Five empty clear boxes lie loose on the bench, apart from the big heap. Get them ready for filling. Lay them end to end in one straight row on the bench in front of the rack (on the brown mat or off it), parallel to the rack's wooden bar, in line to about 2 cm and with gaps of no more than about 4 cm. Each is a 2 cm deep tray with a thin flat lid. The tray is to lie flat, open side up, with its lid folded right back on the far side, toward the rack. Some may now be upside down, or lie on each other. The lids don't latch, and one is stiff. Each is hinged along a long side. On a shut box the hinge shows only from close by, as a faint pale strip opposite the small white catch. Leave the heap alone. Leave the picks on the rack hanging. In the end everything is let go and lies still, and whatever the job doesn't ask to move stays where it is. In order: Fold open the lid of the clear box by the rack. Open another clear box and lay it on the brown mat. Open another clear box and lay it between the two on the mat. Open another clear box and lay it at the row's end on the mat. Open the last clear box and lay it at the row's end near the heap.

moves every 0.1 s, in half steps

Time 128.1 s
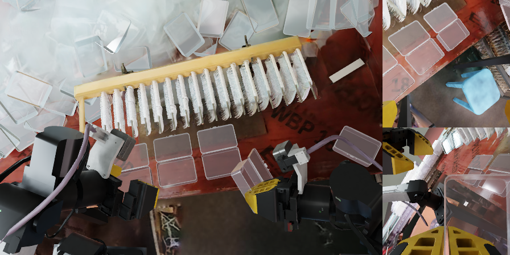C570 R502681284406528517533575558002 L453680292553580528580464453094

R528556502585464447499 L420512499525518555500
R531560510585460449499 L424510498523518553500
R535560520583456449499 L430508500519516547500
R538562526581452449499 L436504500516514543500
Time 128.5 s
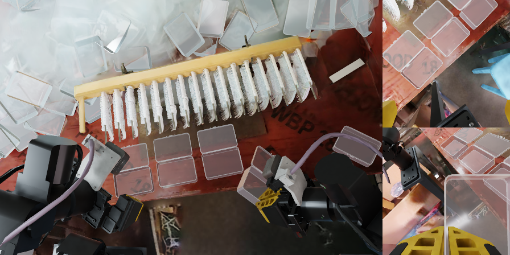C570 R508695281417555508533538587002 L442684289534589529580488442094

R540560536579448449499 L454498503514510531500
R543562546579446449499 L468492506511506519500
R545562556573444450499 L478490507509500512500
R547560559567444450499 L482490505507498510500
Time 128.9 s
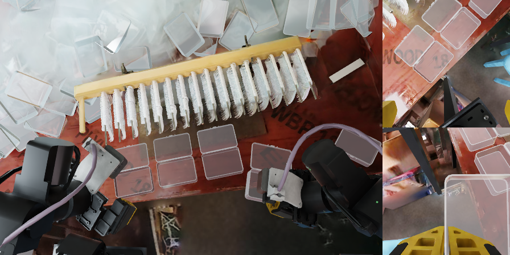C570 R514706285432573503512506599002 L439685289528591530578496438094

R544554562559448453499 L484490505506498508500
R543550560554450457499 L486488505506498508500
R534548562542462468499 L486488505504498506500
R526550565531472476499 L488488505504496506500
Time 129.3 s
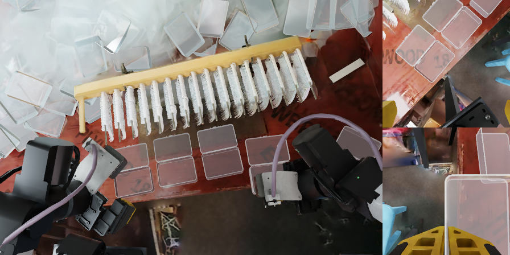C570 R518715292446584503487488598002 L438685289528591530578497438094

R519538551521484485499 L488488505504496506500
R514522539518490491499 L488488505504496506500
R512508527514496493499 L488488505504496506500
R511502523512500495499 L488488505504496506500
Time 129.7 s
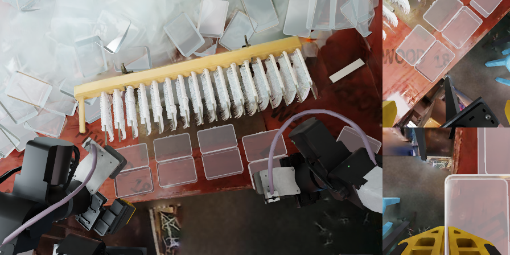C570 R519718295449586503481485597002 L438685289528591530578497438094

R513502521510502495499 L488488505504496506500
R513502519510502495499 L488488505504496506500
R513502519510502495499 L492488504504498504500
R513502519510502495499 L494492502
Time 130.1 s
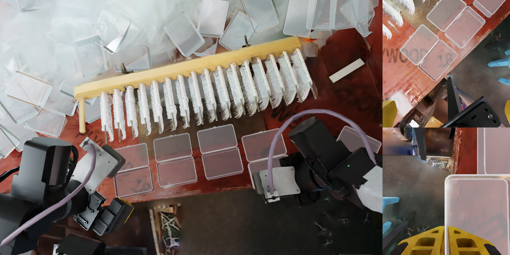C570 R518718295449586503480484597002 L438684289526591532579499438094

R513502519510502495499 L496496502
R513502519510504495499 L496498502
R513502519510504495499
R513502517508504496499
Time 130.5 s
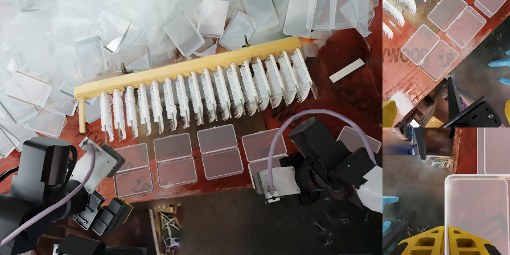C570 R519718295449586504480484597002 L437684290526591532579499438094

R511502517508504496499
R511502517508504498499
R511502517508504498499
R511502517508504496499
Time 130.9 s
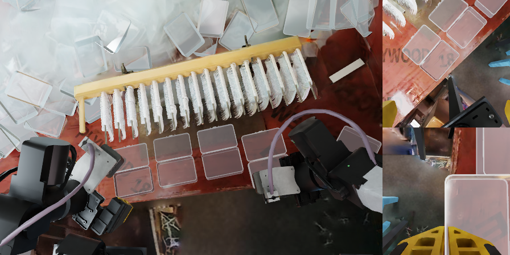C570 R518718295449586504480483597002 L437684290525591532579500438094

R513504515508504496499
R513502517508504496499
R513504515508504496499
R513504515508504496499
R513502515508504496499
R513502515508504496499
R513502515508504496499
R513502515508504496499
R513502515508504496499
R511502513506502498499
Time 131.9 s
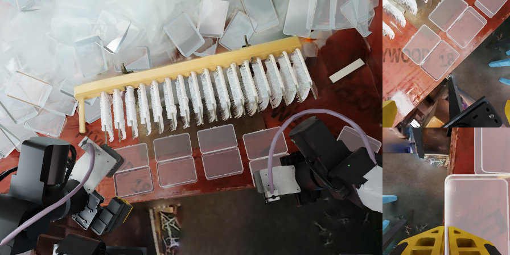C570 R519719296450586506481482597002 L437683290525591532579500438094

R509502510
R504502506
hold
hold
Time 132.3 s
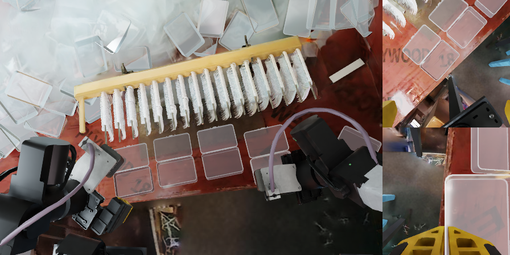C570 R520719297450586507481481596002 L437683290525591532579500438094

hold
R503510512502500498499
R503518522
R502532532502500496499
R500536540502498494499
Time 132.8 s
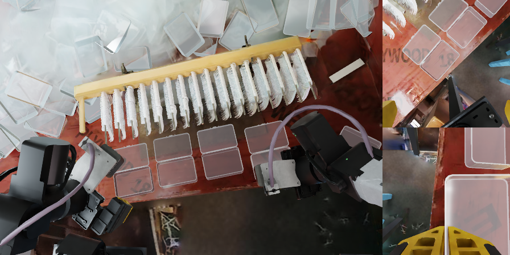C570 R520722301451587508481480596002 L437683290525591532579500438094

R500530534502498496499
R499526524
R501522512
R500522504
